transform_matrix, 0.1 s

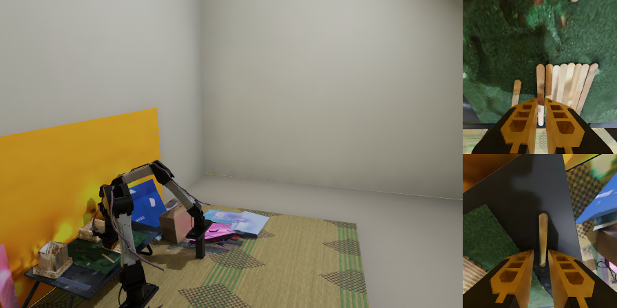R 443 -180 47, 12 -3 -99, -37 -93 -2, 20. L 307 61 36, 13 -4 -99, -2 -100 3, 8. Camera -665 1167 855, 30 -92 -25, -95 -31 0
right matrix: 0.920 -0.375 0.116 0.443 -0.374 -0.927 -0.030 -0.180 0.119 -0.016 -0.993 0.047; gripper: 0.020
left matrix: 0.991 -0.019 0.132 0.307 -0.015 -0.999 -0.036 0.061 0.133 0.034 -0.991 0.036; gripper: 0.008

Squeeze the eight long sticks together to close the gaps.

right matrix: 0.919 -0.381 0.107 0.442 -0.380 -0.925 -0.031 -0.181 0.111 -0.012 -0.994 0.040
left matrix: 0.992 -0.019 0.125 0.306 -0.015 -0.999 -0.030 0.061 0.126 0.028 -0.992 0.027; gripper: 0.005
